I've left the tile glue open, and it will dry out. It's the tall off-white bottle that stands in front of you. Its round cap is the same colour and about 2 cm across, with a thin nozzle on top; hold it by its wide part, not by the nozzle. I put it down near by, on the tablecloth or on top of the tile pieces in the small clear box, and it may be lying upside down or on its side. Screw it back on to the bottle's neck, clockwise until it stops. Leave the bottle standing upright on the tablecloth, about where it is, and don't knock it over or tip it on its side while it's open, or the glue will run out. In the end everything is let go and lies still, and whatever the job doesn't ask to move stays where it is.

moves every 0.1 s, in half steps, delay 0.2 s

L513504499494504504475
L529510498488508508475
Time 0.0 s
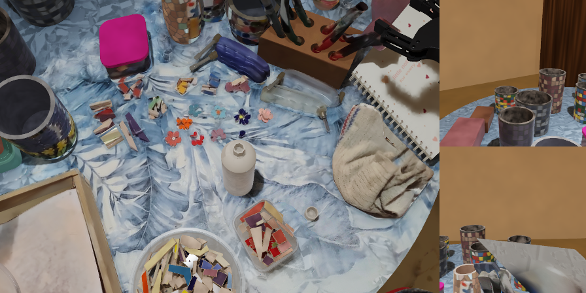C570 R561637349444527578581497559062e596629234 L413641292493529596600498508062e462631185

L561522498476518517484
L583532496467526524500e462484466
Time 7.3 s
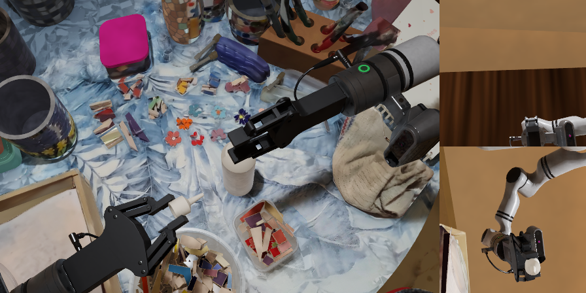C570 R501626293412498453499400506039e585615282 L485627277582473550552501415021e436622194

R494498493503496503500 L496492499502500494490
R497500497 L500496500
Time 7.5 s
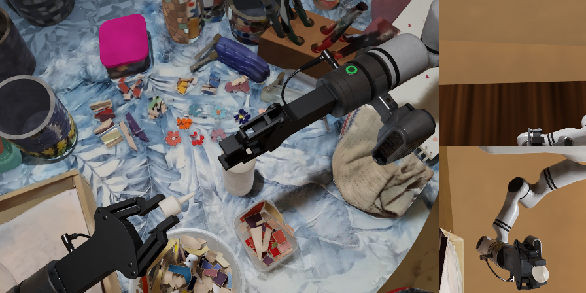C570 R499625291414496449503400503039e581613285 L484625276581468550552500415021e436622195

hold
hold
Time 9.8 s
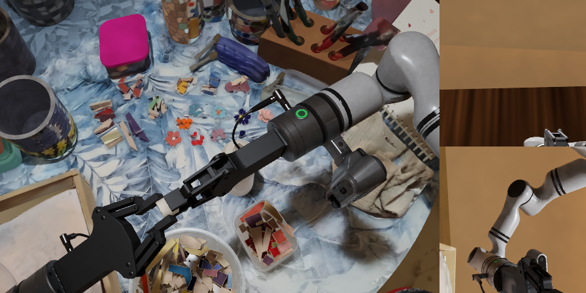C570 R484625276415496448504400502021e579622273 L483624276580466549552500415021e437623196

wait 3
L500500500500500500540
L500500500500500500540
L500500500500500500535
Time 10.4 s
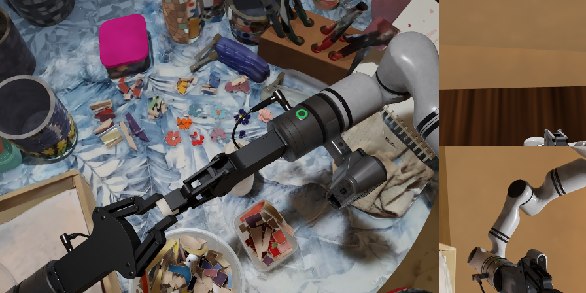C570 R484625276415496448504400502021e579622273 L483624276580466549552500415024e437623196

L500500500500500500515
hold
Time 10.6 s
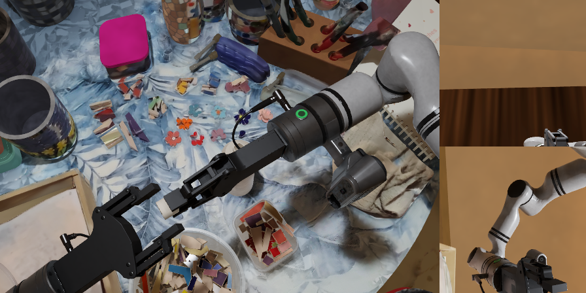C570 R484625276415496448504400502021e579622273 L483624276580466549552500415052e437623196

hold
hold
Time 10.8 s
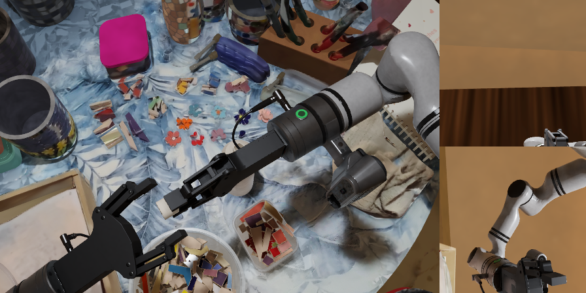C570 R484625276415496448504400502021e579622273 L483624276580466549552500415060e437623196

hold
R505502504502500494490 L491502495
R509502505506500490490 L485504490
R520506514514500480490 L483510493499500504500
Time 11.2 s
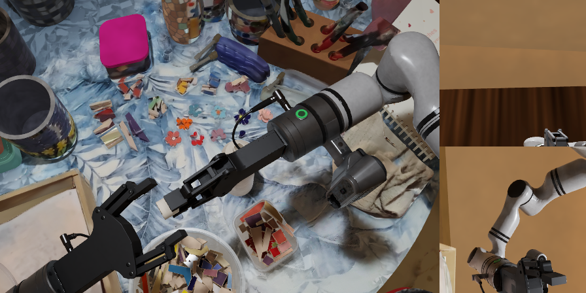C570 R484625276415496448504400502021e579622273 L483624276580466549552500415060e437623196

R528512522520500471490 L486516499498500506500
R529520531525502463490 L492528505493500512500
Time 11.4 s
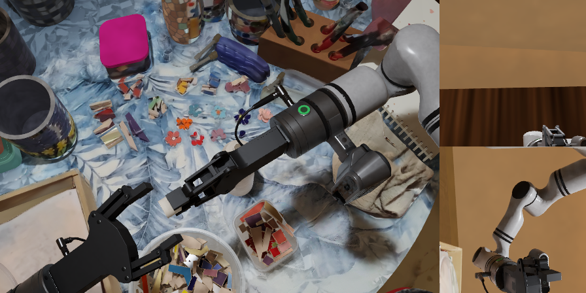C570 R485625277415502447498400499021e581621275 L482624275580467549552500415060e436622196

R524526531529500458490e536452551 L498538512489500517500
R523528535530500456490e525442557 L507552522487498523500
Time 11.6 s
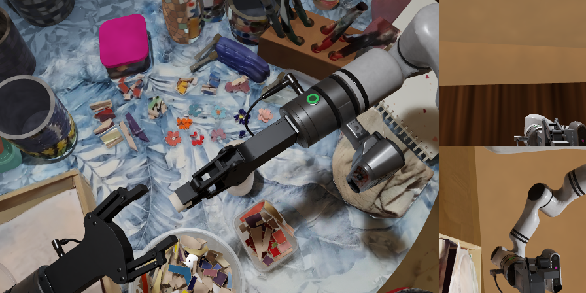C570 R488626279416516448486401493021e584619278 L481626275581469550552500415060e435622197

R522530538530500456490 L514562529484498526500
R522530538532500457490 L519566533483500528500
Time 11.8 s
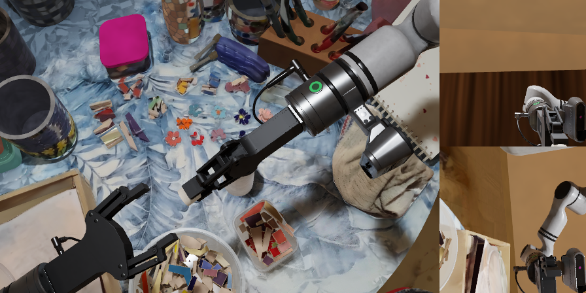C570 R490629282420533450471406483021e587614282 L481631277583477551552500415060e434621196

R522530538532498457490 L519566533482500529500
R523530539530498456490 L520566536482498529500
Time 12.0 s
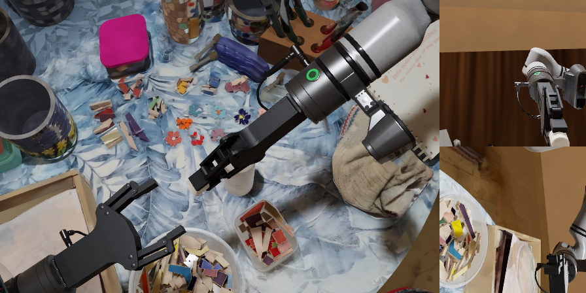C570 R492632286427551455456414475021e588608288 L483637280584488552553500415060e433620196

R522528537530498456490 L520566536482498529500
R522526537530498456490 L519564533483500528500
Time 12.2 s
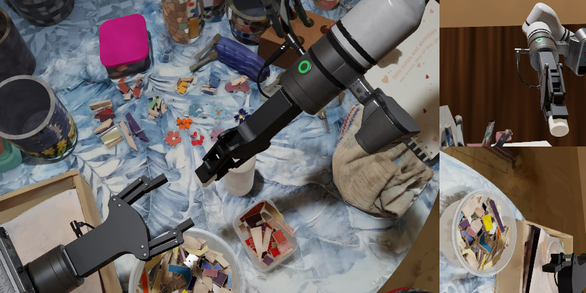C570 R495636289436566460443425466021e586602293 L485644284585500553553499415060e432619196

R522526537530498456490 L517558534485500526500
R522526538530498456490 L516554532488500525500
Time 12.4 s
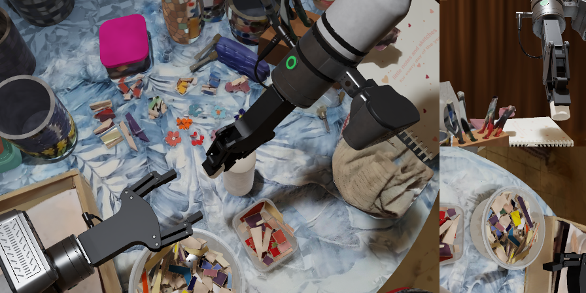C570 R497639293448579468432439459021e582595297 L487651287584512553553499415060e431618197

R520524538530498456490 L516550530488500525500
R519522535527498459490 L512544524489500522500
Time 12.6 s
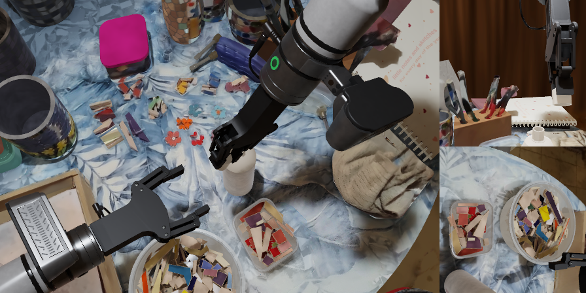C570 R500642296462589476423455454021e576589300 L489657291583522552553499415060e430618199

R515520527523498462490 L509534521492500516500
R513518522519498469490 L507528516493500512500
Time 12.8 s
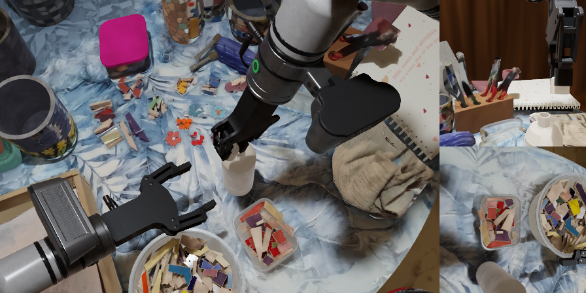C570 R502645301477596486418473450021e569583301 L491662293580531551553499415060e429617202

R509514516516498476490 L506520513496500511500
R506508511510498485490 L503516510497500507500
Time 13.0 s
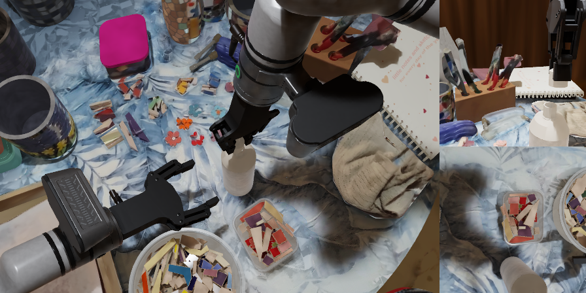C570 R504647304490599493415488449021e562580300 L492665295579537550554499416060e428616204

R502504505505498491490 L503512508498500506500
R501504503 L502508505
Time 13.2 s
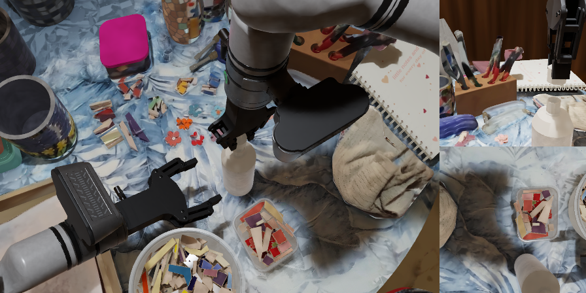C570 R505648305497600498415496448021e558578299 L493667296577540549554500416060e428616205

hold
hold
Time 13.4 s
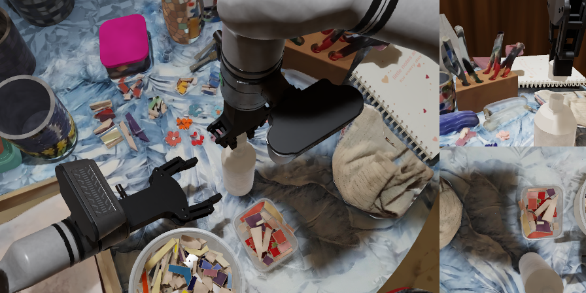C570 R505648306499600500415499447021e556577299 L493668297577542549554500416060e428615206

hold
hold
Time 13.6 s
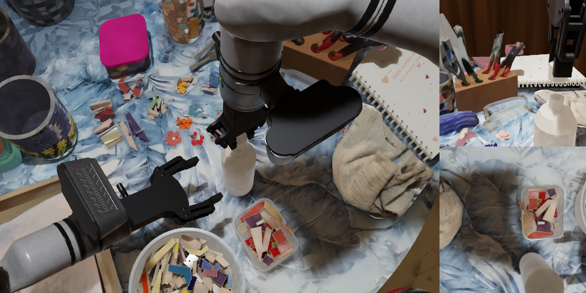C570 R505649306500600500415500447021e556578299 L493668297577542549554500416060e428615206

R501502498 L507506505
R501502498 L515510510
R500506500 L536520523
R500510500 L550526532
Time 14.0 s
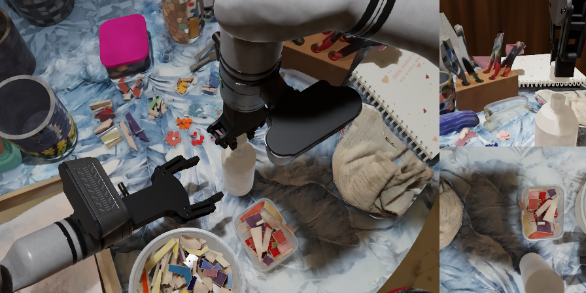C570 R505649306500600500415500447021e556578299 L494669298576542549554500416060e429616207

R503510499 L551524529
R503510499 L544518524
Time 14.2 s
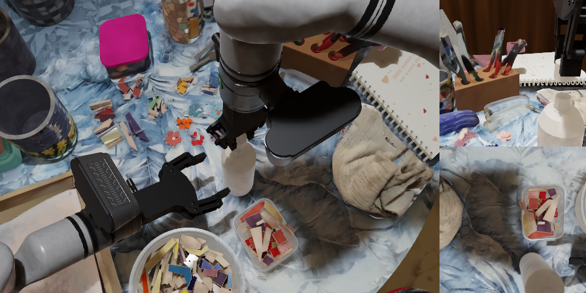C570 R505649306500600500415500447021e556578299 L497671301576542549554500416060e431617210

R501510498 L532514517
R501508498 L526510515
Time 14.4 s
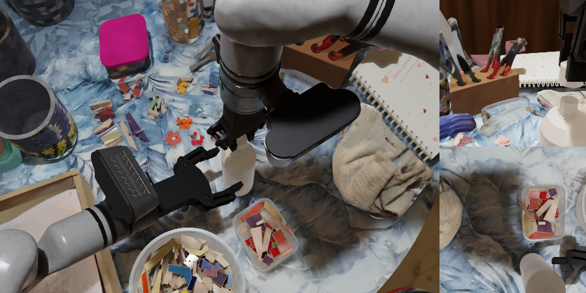C570 R505650306500600500415500447021e556578299 L502674304576542549554500416060e434619213

R501506498 L515508510
R500504500 L510504506
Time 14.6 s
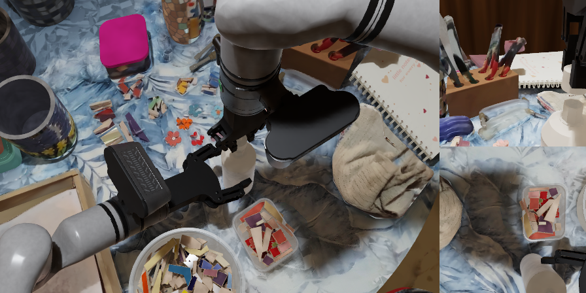C570 R505651306500600500415500447021e556579299 L505675305576542549554500416060e436620215

L504502501
hold
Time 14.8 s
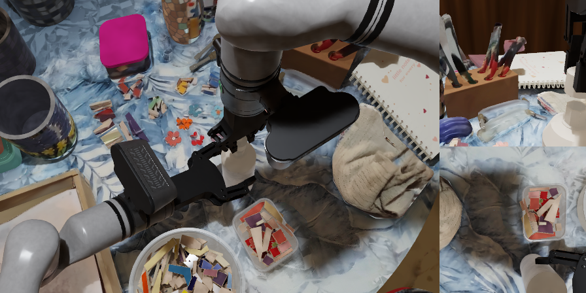C570 R505652305500600500415500447022e556579298 L506676306577542549554500416060e437620216

hold
hold
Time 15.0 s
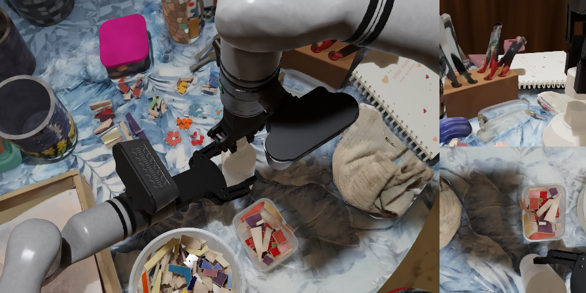C570 R505652305500600500415500447022e556579298 L507676306577542549554500416060e438620217

hold
L500502500500500500481
L500502500500500500481
L500500500500500500487
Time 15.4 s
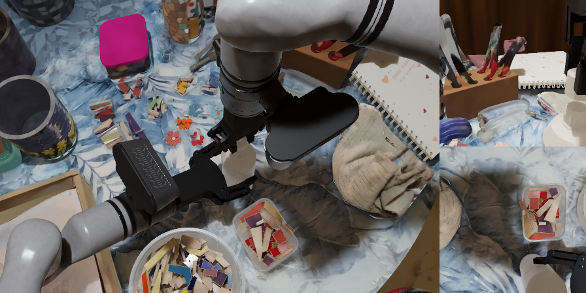C570 R505652305500600500415500447022e556579298 L507676306577542549554500416058e438620217

L500500500500500500490
L500500500500500500490
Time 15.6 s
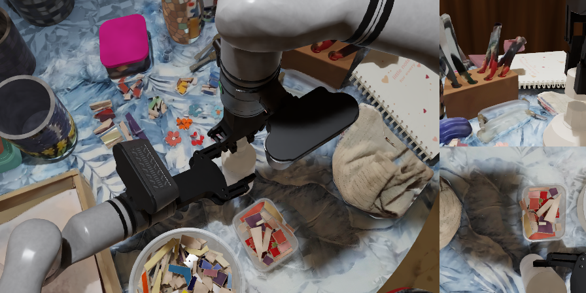C570 R505652305500600500415500447022e556579298 L507676306577542549554500416052e438620217

L500500500500500500490
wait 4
R501506498
R499512497
R499510497
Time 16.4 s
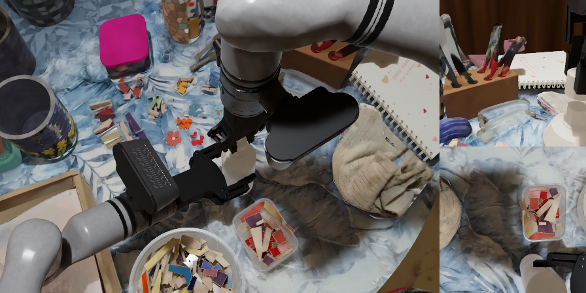C570 R505652305500600500415500447022e556580298 L507676306577542549554500416052e438620217

R498510499
R500512500
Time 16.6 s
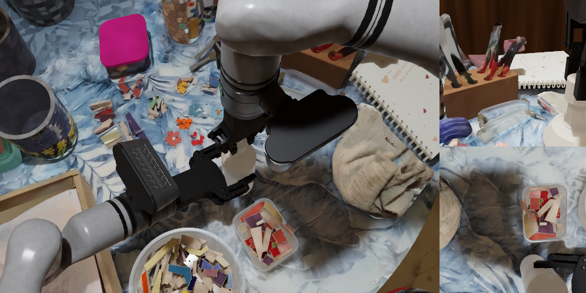C570 R505653305500600500415500447022e556580298 L507676306577542549554500416052e438620217

R500510500
R498510499
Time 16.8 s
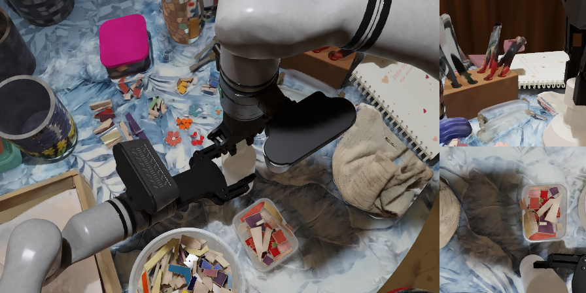C570 R505654305500600500415500447022e556581298 L507676306577542549554500416052e438620217

R498512499
R498510499
